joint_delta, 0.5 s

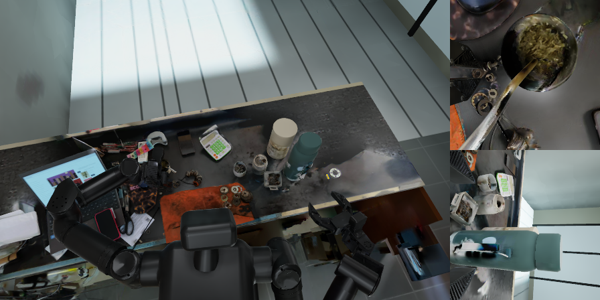R joints 41 -11 -73 -139 -42 33 64, 270 -434 226, 89 39 -24, 41 -91 0, 103. L joints 91 119 80 -109 148 39 62, 407 219 16, 12 -6 -99, -5 -100 6, 12. Camera -93 -48 1276, 48 -2 -87, -3 -100 0

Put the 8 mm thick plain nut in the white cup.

L486495505496521509515490
